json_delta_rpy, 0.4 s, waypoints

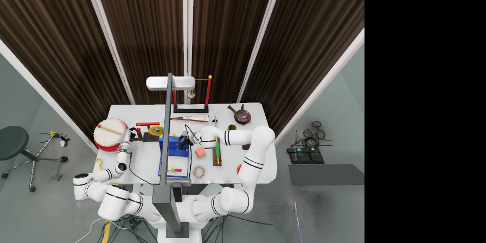R 310 10 295, -36 77 -52, 84 3 -54, 36, tips -10 94 118, -27 124 146, -23 74 84, -38 78 71, -54 82 61. L 482 268 124, 44 -76 -47, 88 47 6, 14, tips -6 95 111, 11 109 145, 15 79 82, 32 81 74, 49 84 68. Camera -158 -37 1309, 53 2 -85, 1 -100 -2

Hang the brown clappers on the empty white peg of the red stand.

{"right": {"position": {"x": -0.2, "y": 0.0, "z": 0.0}, "rotation": {"roll": -0.1, "pitch": -0.1, "yaw": 0.1}, "grip": 0.40, "thumb": {"thumb_x": 0.2, "thumb_y": 0.3, "thumb_z": -0.7}, "index": {"index_x": 0.0, "index_y": -1.2, "index_z": -0.3}}, "left": {"position": {"x": 10.2, "y": 0.4, "z": -4.1}, "rotation": {"roll": -0.2, "pitch": -0.1, "yaw": 0.1}, "grip": 0.00, "thumb": {"thumb_x": 0.1, "thumb_y": -0.3, "thumb_z": 1.0}, "index": {"index_x": 0.0, "index_y": 0.1, "index_z": 0.0}}}
